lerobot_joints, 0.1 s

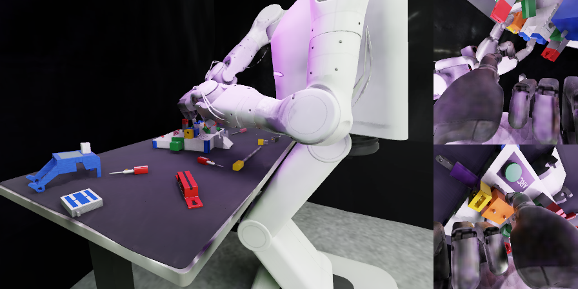R joints 110 -14 -50 83 -61 2 -19, 481 -47 73, -13 -3 -99, -97 -20 13, 39, tips -41 -71 201, -39 -118 200, -18 -75 99, 1 -78 90, 19 -87 80. L joints 8 -15 75 103 -132 11 0, 462 33 153, 31 -79 -52, 95 25 18, 53, tips -49 66 200, -48 129 200, -17 75 101, 3 76 93, 21 82 84. Camera -30 775 243, 47 -85 -26, -88 -48 0
{"right_j1.pos": 109.5, "right_j2.pos": -13.6, "right_j3.pos": -50.1, "right_j4.pos": 82.6, "right_j5.pos": -61.4, "right_j6.pos": 1.6, "right_j7.pos": -19.2, "right_grip.pos": 41, "right_thumb_x.pos": -41.2, "right_thumb_y.pos": -70.7, "right_thumb_z.pos": 200.7, "right_index_x.pos": -38.6, "right_index_y.pos": -118.4, "right_index_z.pos": 199.6, "right_middle_x.pos": -17.5, "right_middle_y.pos": -74.6, "right_middle_z.pos": 98.9, "right_ring_x.pos": 1.1, "right_ring_y.pos": -78.3, "right_ring_z.pos": 90.5, "right_little_x.pos": 19.4, "right_little_y.pos": -86.6, "right_little_z.pos": 80.0, "left_j1.pos": 8.2, "left_j2.pos": -15.0, "left_j3.pos": 75.3, "left_j4.pos": 103.2, "left_j5.pos": -131.7, "left_j6.pos": 11.2, "left_j7.pos": -0.4, "left_grip.pos": 56, "left_thumb_x.pos": -49.4, "left_thumb_y.pos": 66.0, "left_thumb_z.pos": 199.6, "left_index_x.pos": -48.0, "left_index_y.pos": 128.7, "left_index_z.pos": 200.4, "left_middle_x.pos": -16.6, "left_middle_y.pos": 74.8, "left_middle_z.pos": 100.8, "left_ring_x.pos": 2.7, "left_ring_y.pos": 75.8, "left_ring_z.pos": 92.7, "left_little_x.pos": 20.6, "left_little_y.pos": 82.5, "left_little_z.pos": 84.2}

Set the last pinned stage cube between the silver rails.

{"right_j1.pos": 109.5, "right_j2.pos": -13.6, "right_j3.pos": -50.1, "right_j4.pos": 82.5, "right_j5.pos": -61.4, "right_j6.pos": 1.6, "right_j7.pos": -19.1, "right_grip.pos": 58, "right_thumb_x.pos": -41.8, "right_thumb_y.pos": -69.4, "right_thumb_z.pos": 201.0, "right_index_x.pos": -39.1, "right_index_y.pos": -119.4, "right_index_z.pos": 199.9, "right_middle_x.pos": -17.5, "right_middle_y.pos": -74.6, "right_middle_z.pos": 98.9, "right_ring_x.pos": 1.1, "right_ring_y.pos": -78.3, "right_ring_z.pos": 90.5, "right_little_x.pos": 19.4, "right_little_y.pos": -86.7, "right_little_z.pos": 80.0, "left_j1.pos": 8.2, "left_j2.pos": -15.0, "left_j3.pos": 75.3, "left_j4.pos": 103.2, "left_j5.pos": -131.7, "left_j6.pos": 11.2, "left_j7.pos": -0.4, "left_grip.pos": 58, "left_thumb_x.pos": -49.1, "left_thumb_y.pos": 66.8, "left_thumb_z.pos": 199.5, "left_index_x.pos": -47.9, "left_index_y.pos": 128.5, "left_index_z.pos": 200.4, "left_middle_x.pos": -16.6, "left_middle_y.pos": 74.8, "left_middle_z.pos": 100.7, "left_ring_x.pos": 2.8, "left_ring_y.pos": 75.7, "left_ring_z.pos": 92.8, "left_little_x.pos": 20.6, "left_little_y.pos": 82.5, "left_little_z.pos": 84.2}
